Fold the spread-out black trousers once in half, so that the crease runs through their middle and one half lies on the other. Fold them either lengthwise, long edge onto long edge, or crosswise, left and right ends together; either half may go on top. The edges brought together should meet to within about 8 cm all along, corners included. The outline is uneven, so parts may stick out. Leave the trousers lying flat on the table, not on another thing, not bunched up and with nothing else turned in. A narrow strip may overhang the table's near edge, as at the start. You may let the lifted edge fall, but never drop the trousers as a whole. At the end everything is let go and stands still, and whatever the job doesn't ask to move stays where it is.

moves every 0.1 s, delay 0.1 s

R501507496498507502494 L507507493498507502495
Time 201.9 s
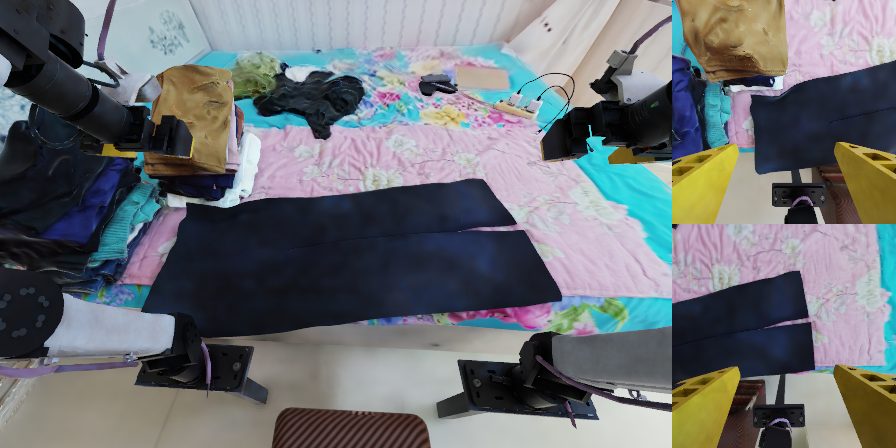C550 R594564335502588547600501492094 L418563348503587549600501493094

R502514492496514504494 L514514485496514504495
R504521487494520505491 L521522477494520506491
R505522485495524505494 L525523472495524507493
R504512489499519503500 L518515478497518505500
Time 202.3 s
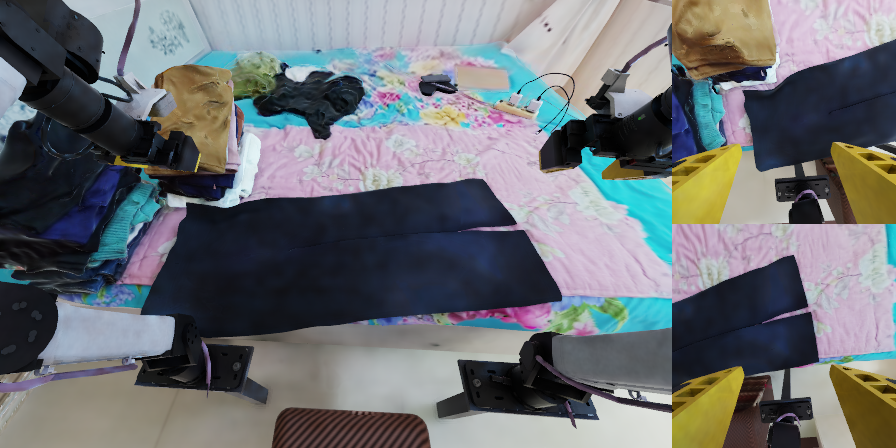C550 R595570333504592539598505480085 L422568343506590543598503481086

R504512489500518503494 L517516479497517505494
R504514490500518503494 L518519478496517506494
R503515490499517503500 L519521478496517505500
R504518489498518503494 L518522477496517506494
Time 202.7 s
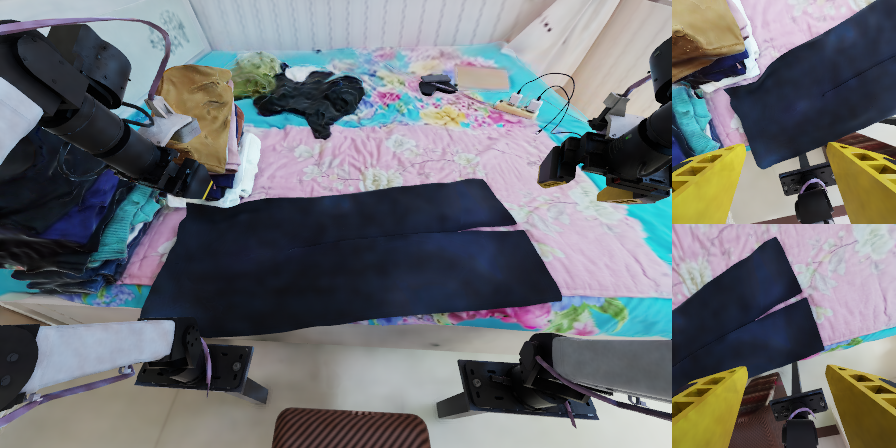C550 R595576329506594534593507463078 L429575336509592537593505463079

R505520489499519503494 L518523477497516506494
R505520488499518503500 L518523478497516506500
R505521488499518503494 L517524478497515505494
R506521489499519502494 L517525479497515505494
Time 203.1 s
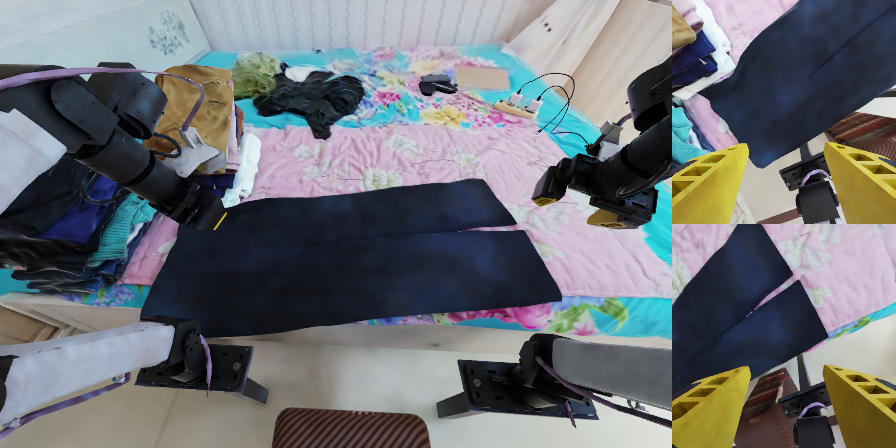C550 R595585325507596528585509449072 L435583328511595531585507447073

R506521489498518502500 L516525479497515505500
R506523488498519502494 L517526478497515505493
R507524489498519502494 L517527479498515505493
R506523489498518502500 L515526480498514505500
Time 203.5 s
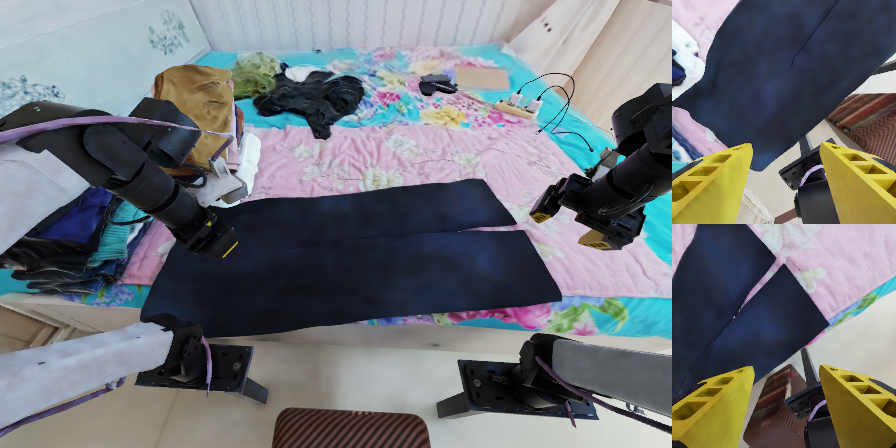C550 R596593320508597522575509435064 L441592321512596524573508432064

R506524489498519502493 L515528480497513505494
R506526489498519502494 L515529481497513505494
R505524489499518502500 L514527482497512504500
R505525489498519502494 L513528482497512504494
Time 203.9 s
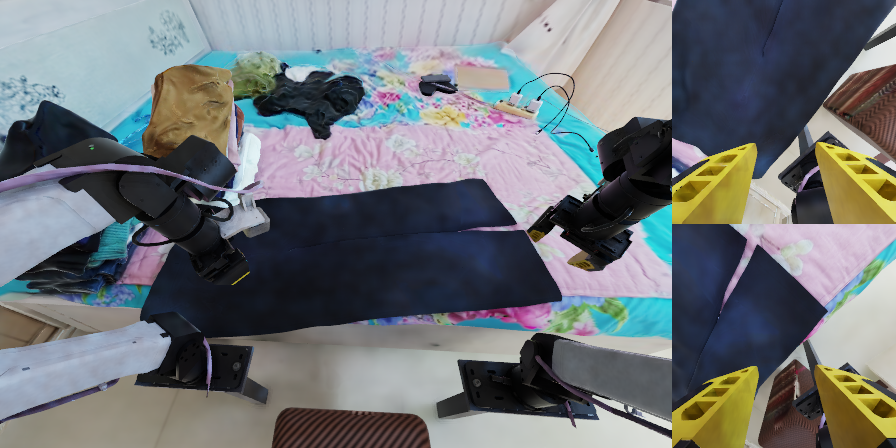C550 R597603316507599516563508422056 L447602313510598517559508420057

R505526490498520502494 L514528482497513504494
R505522492498518502500 L512525484498512504500
R505524491497519502500 L512527484497513505500
R505525491497520502500 L511528485497514505500
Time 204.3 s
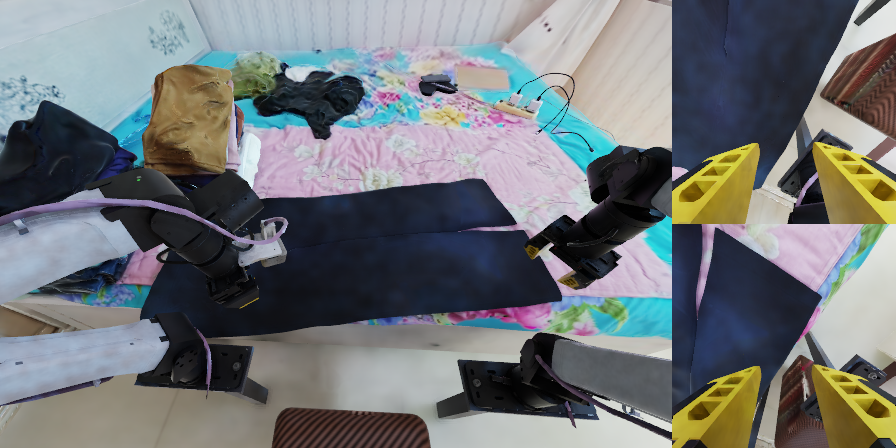C550 R598612313506599511548507412051 L452611307509599511545506411052

R504523492496517502500 L509524487497512505500
R503522492496516503500 L507521489497512504500
R504518495497515502500 L507519490497512503500
R503518494497515502500 L506518490497512503500
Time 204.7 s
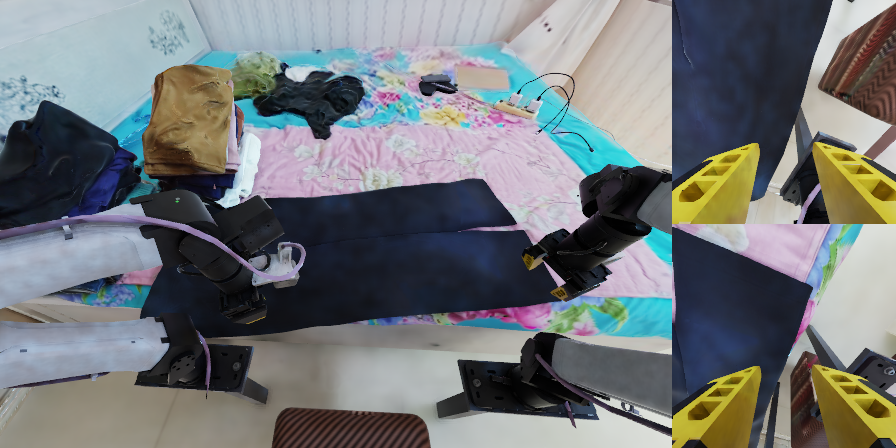C550 R598619310504600506533504406051 L455619303505600507532505405052

R501515494497513502500 L504516490497511504500
R501512495497512502500 L504513492497510503500
R500510495497511503500 L503511492497510503500
R500509495497510503500 L501510492496510503500
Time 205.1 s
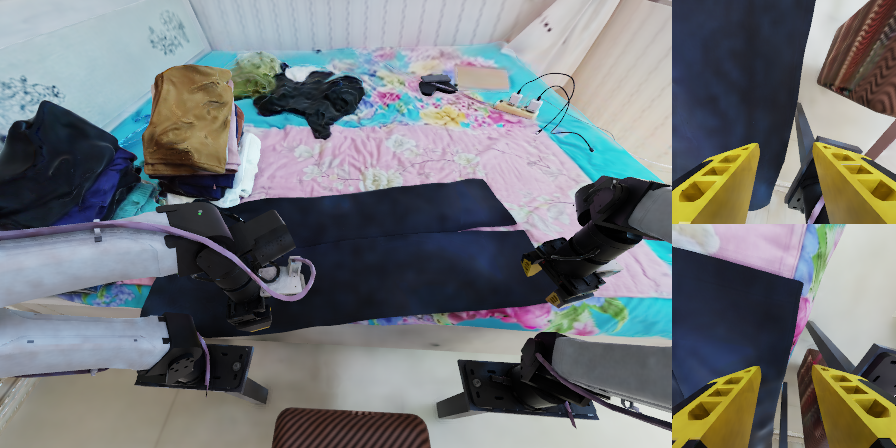C550 R599624309503600503521503402051 L457623301503600505522504403052

R499509494496509503500 L500509491496510503500
R498509494496509503500 L500509491496509503500
R498509494496508503500 L500509490495509503500
R498507494497507503500 L499508491496508503500
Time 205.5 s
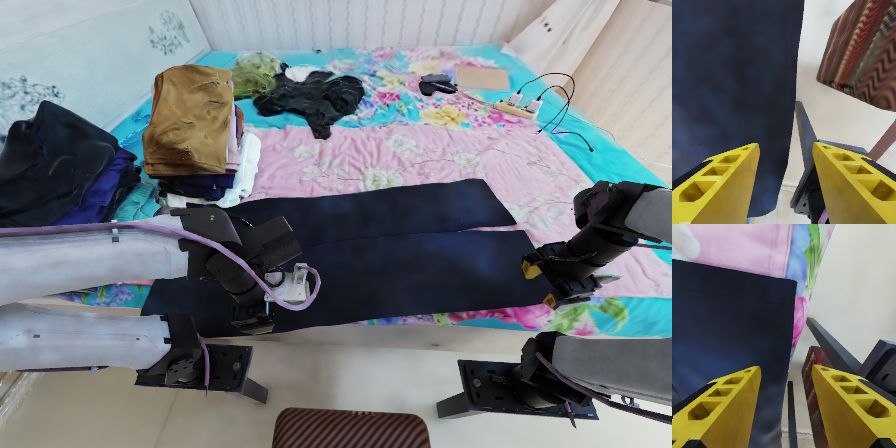C550 R599626309501600501513501401051 L458626300502600503515503401052

R498504495497505502500 L498505492496506503500
R498502495498503501500 L498503493497504502500
R498501495498502501500 L497502494497502502500
R498501495498502501500 L497502494497502502500
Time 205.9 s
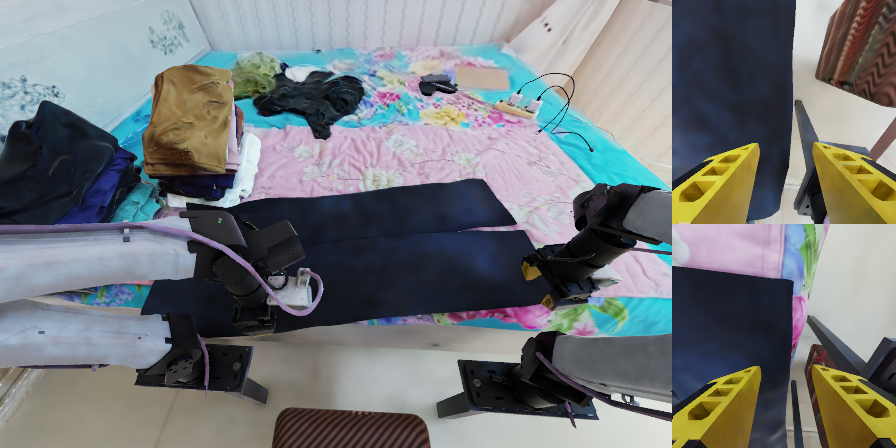C550 R600627309500600501509501400051 L459627300501600502511502401052

R497501495 L496502494497502502500
R497501495 L496501494497502502500
R498501495 L496501495498501502500
R498500496 L496501496
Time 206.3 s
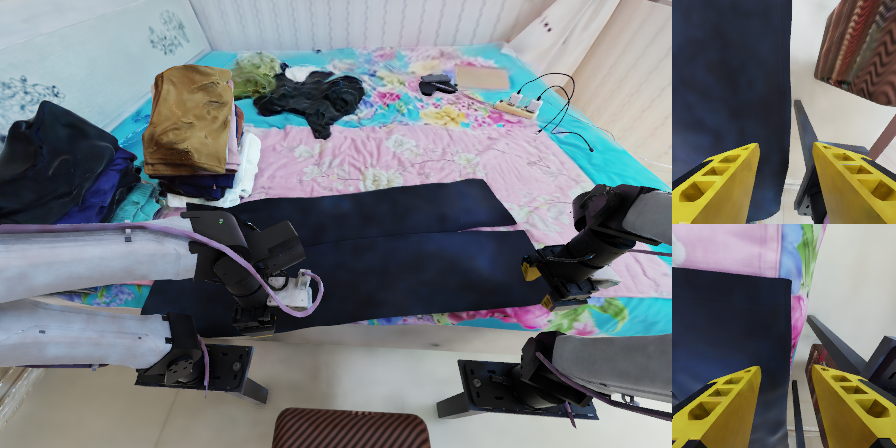C550 R600628308500600500508500400051 L459627299501600501509501400052

R498500497 L497501497
R499499498 L498500499
hold
hold
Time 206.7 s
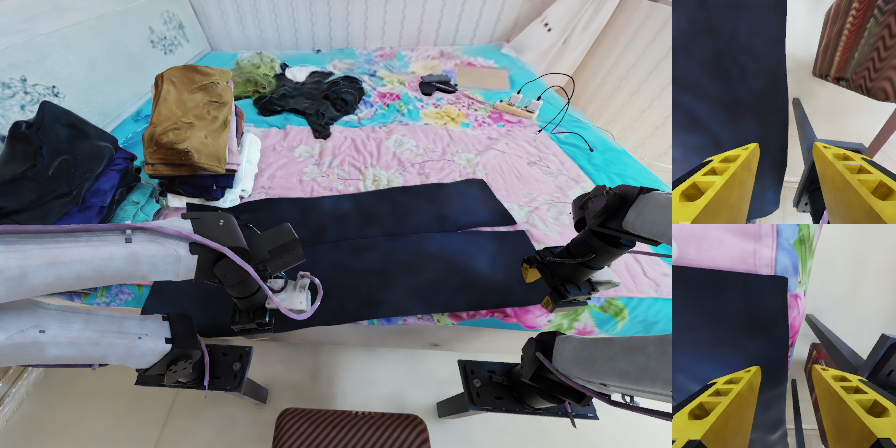C550 R599628308500600499507499400051 L458628298499600500508500400052

hold
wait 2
R500508499 L501508499
R500516497 L500516498
R500520496 L501520497
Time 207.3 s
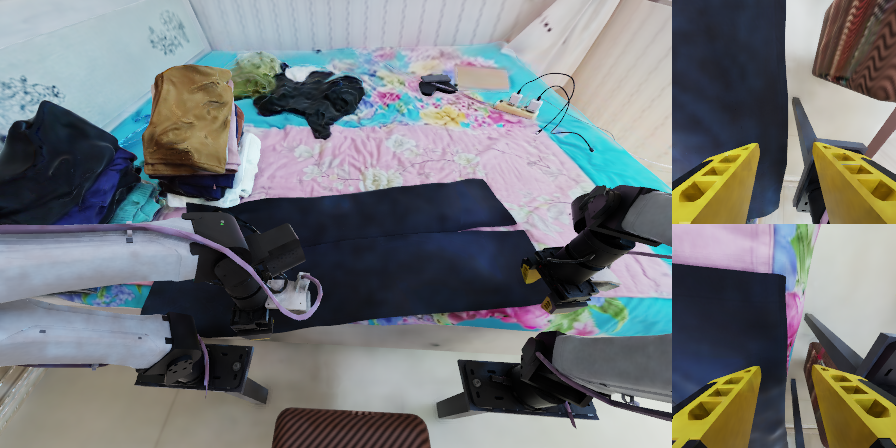C550 R599629307499600498507498400051 L457629297498600500508500400052

R502518499 L503517499
R504514505 L507513502502499497500
R505513507503499499500 L507511504502499496500
R504512506 L506511504501499497500
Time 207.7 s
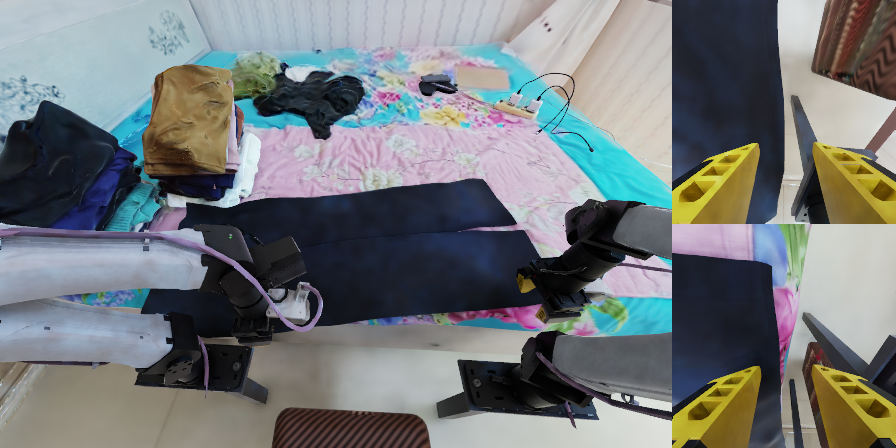C550 R598634304498600497507497400051 L456634296497600499508499400052

R504512505 L505510503501499497500
R503511505 L505510503501499497500
R502511505 L505510503501499497500
R502509505 L505508503
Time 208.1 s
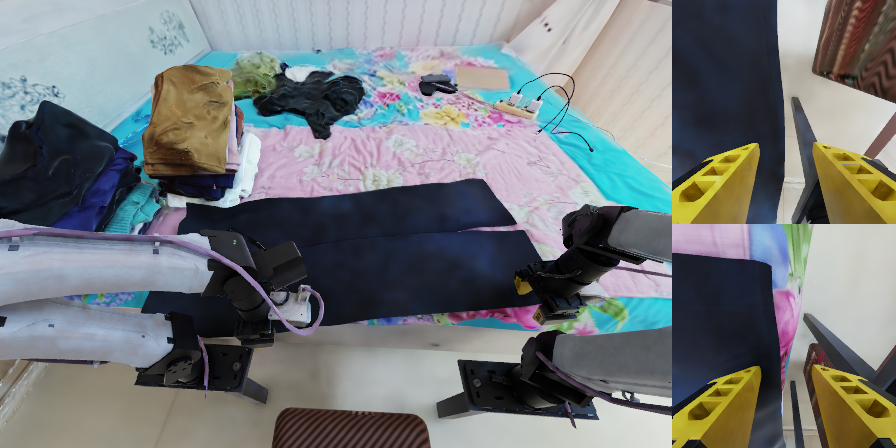C550 R598637305499600498506498400051 L457637296497600499508499400052

R502507505502498499460 L505505503501500498460
R501506503501498499460 L505503503501500498460
R501506498498498499468 L503502502501499498467
R501506493496499499487 L502501502501499498487
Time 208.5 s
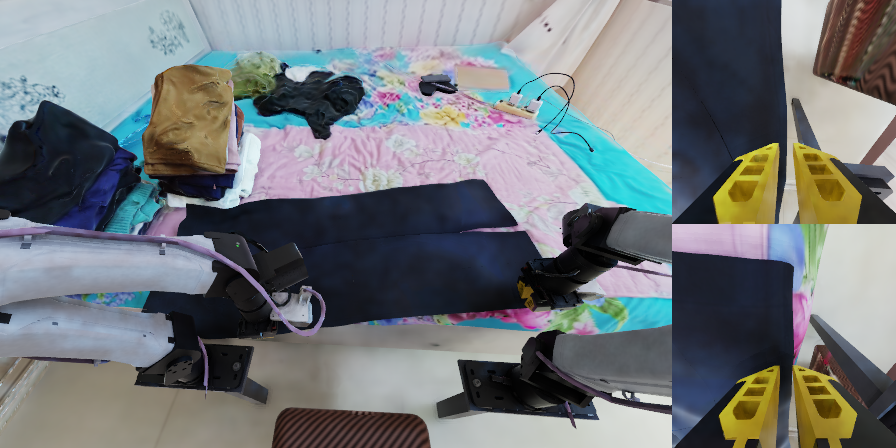C550 R599637307499600502506502400011 L457638296498600499508499400011

R501506495497499500492 L502501501501499498492
R501505495497499499492 L502500501501500499492
R500505496498499499492 L502500501500500499492
R500504495 L502499502
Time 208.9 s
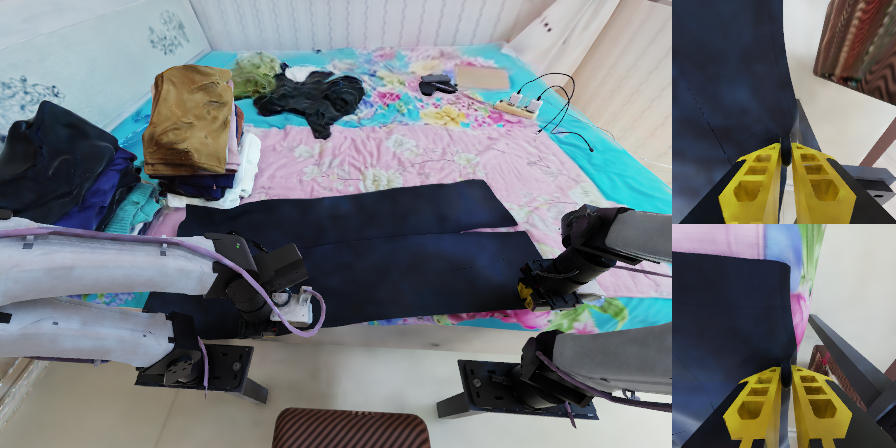C550 R599638307499600501506501400009 L457639296498600499508500400009

R501504495 L502499501
R501503495 L502499501
R501503495 L502499501
R501503495 L502499501
R500503496 L502499501
R500503496
R500503496
R501503495
R501503495
R501503495
R501503496
R500503496
R500489496 L501487499501500499492
R501474497 L501474497
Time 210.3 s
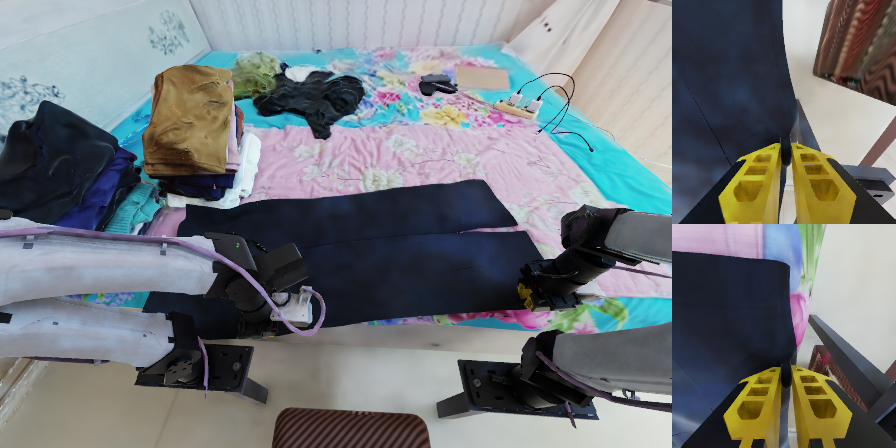C550 R599638307499600501506501400009 L457639296498600499508499400009

R501453498499499499492 L501457498503500499492
R501436499501499499492 L499446499503499500492
R499427504505499499492 L498442504506499501492
R496426507506499500492 L495441507507500502492
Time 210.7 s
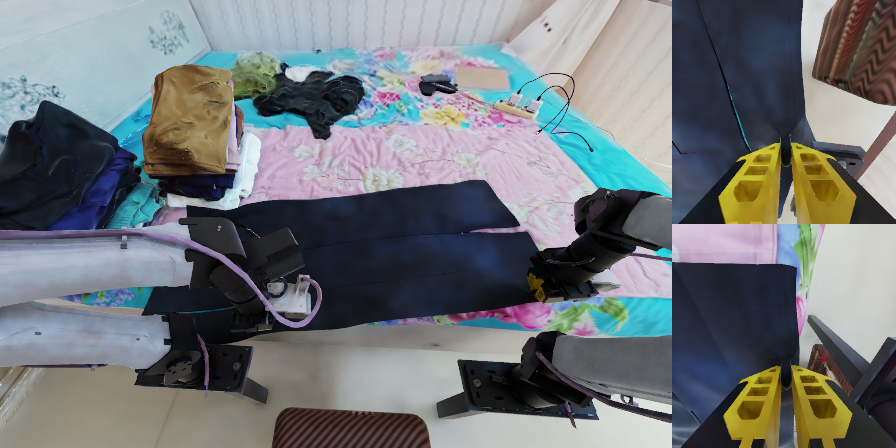C550 R600626308501600503507503400009 L459626297501600502509502400009

R493431513506500502492 L492444513509501503492
R491434521508500502492 L490447518509501503492
R489441535509500502492 L488453529510501503492
R489447545510500502492 L488457538510503502492
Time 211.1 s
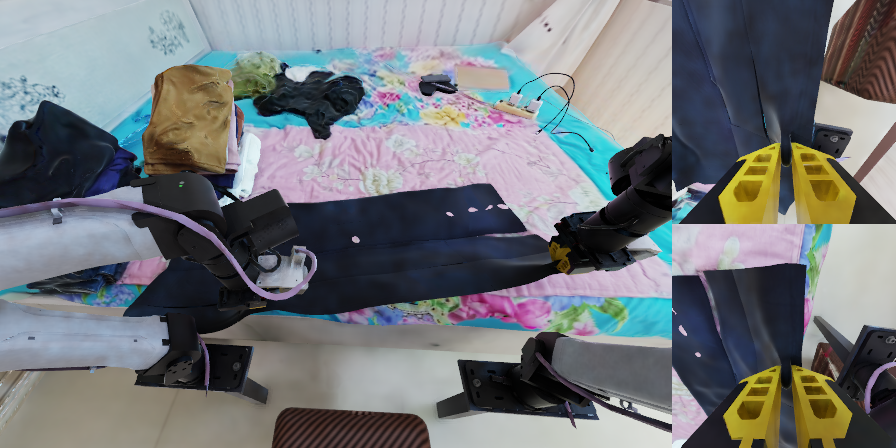C550 R600605314503599510508509401009 L459608302502599510512510401009

R490459548509501502492 L489468541509504503492
R491468548510501502492 L491476540509506504492
R492473547510501502492 L492481538509507504492
R495479535509501501492 L495486527508506503492
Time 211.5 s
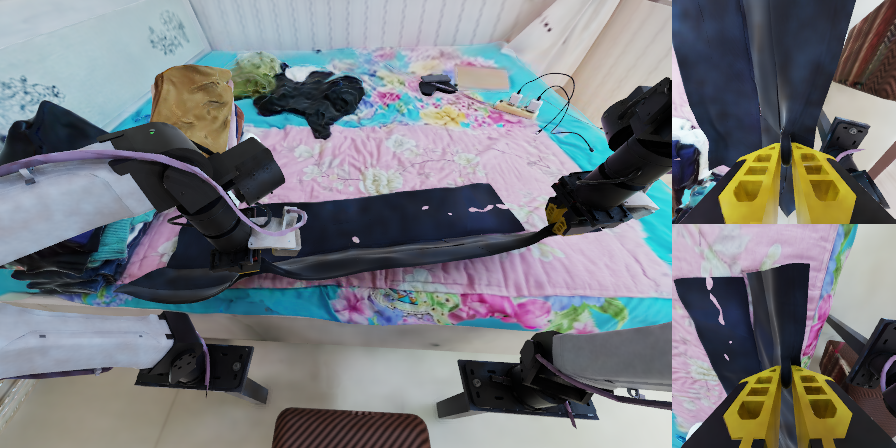C550 R598595327502599514509514401009 L457598314502599516513516402009

R496480539511502501492 L496487530508505501492
R496481544512502501492 L496488534508504501492
R496479554513502500492 L496486542509503500492
R497482560513502500492 L497488544509503500492
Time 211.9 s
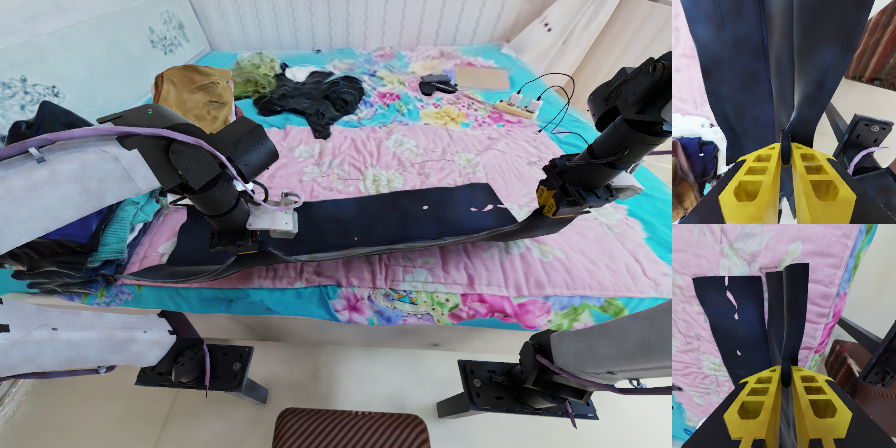C550 R596592336501599517509516402009 L455596323501598521511521403009

R497485562513502500492 L498490546509503500492
R498487563513503500492 L498491547508502500492
R500488550512504500492 L500492535507502499492
R500491551512504500492 L500496534506501499492
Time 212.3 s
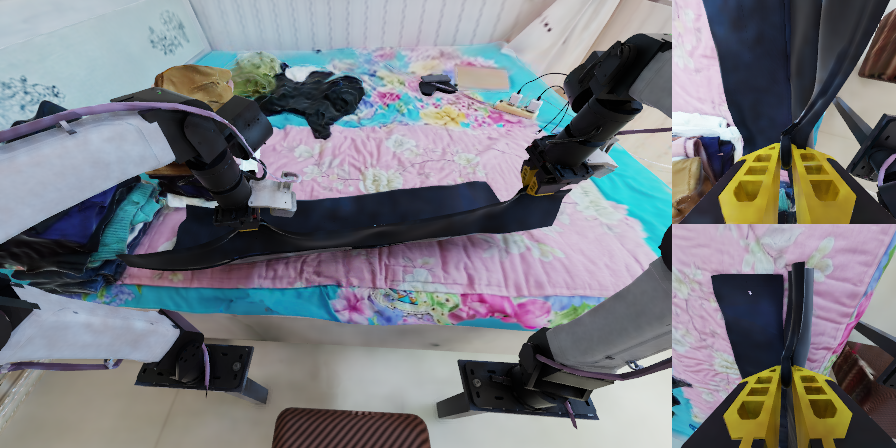C550 R594591349501598519511518402009 L453595335500597525509524403009

R500494554511504500492 L500499536505501499492
R500496563510504500492 L499501543503500499492
R501497552509504500492 L500501535504500499492
R501501550509505500492 L500504534504501499492
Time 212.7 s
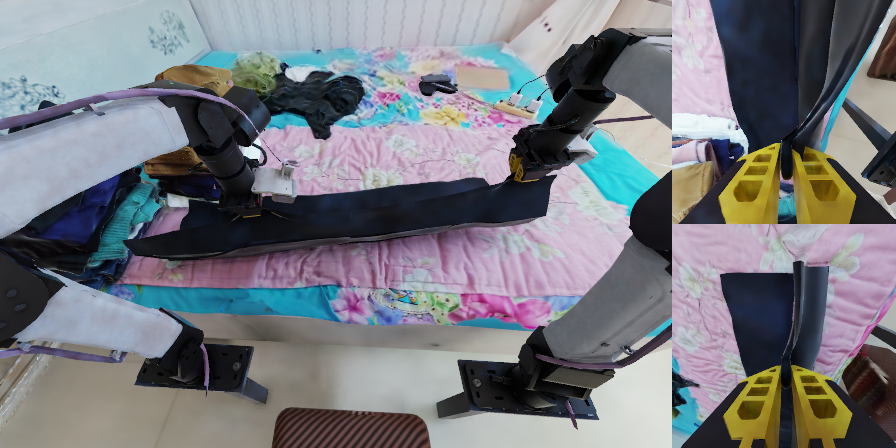C550 R593592360500598520512520403009 L453596345500597525509525404009

R500505550508505500492 L500507534504501499492
R499508559509505500492 L499510541503501499492
R500506550509505500492 L500508533503500500492
R501510547509506500492 L500512533503501500492
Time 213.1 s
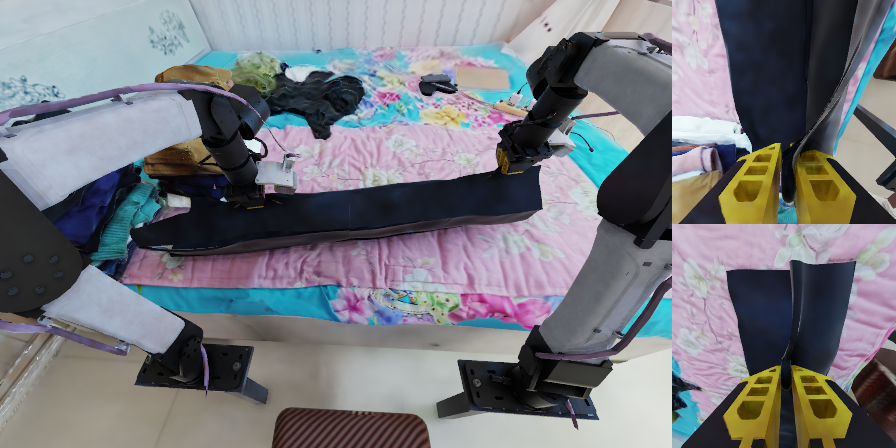C550 R592596370500598519512519403009 L452599353501597524509524403009

R501512546509506500492 L500514533504501500492
R500515554509506500492 L499518539504501500492
R501511546509506499492 L500514531503501500492
R501515545509506499492 L500518529
